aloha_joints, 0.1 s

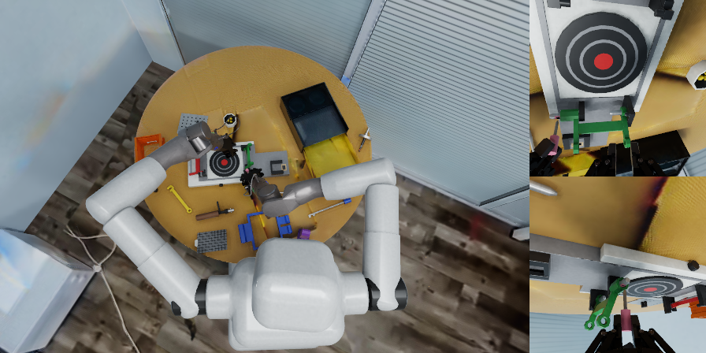R joints 93 8 -117 -103 -52 2 57, 431 108 97, 63 31 -71, -44 90 0, 11. L joints -111 40 127 -85 117 -27 36, 516 157 132, 26 -36 -90, 95 26 17, 16. Camera 38 52 1227, 31 -1 -95, -2 -100 0
[-1.935, 0.700, 2.222, -1.492, 2.041, -0.477, 0.635, 0.23, 1.619, 0.143, -2.045, -1.795, -0.904, 0.027, 1.000, 0.16]

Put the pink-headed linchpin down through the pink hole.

[-1.935, 0.700, 2.222, -1.492, 2.041, -0.477, 0.635, 0.23, 1.623, 0.136, -2.034, -1.776, -0.873, -0.008, 0.998, 0.00]
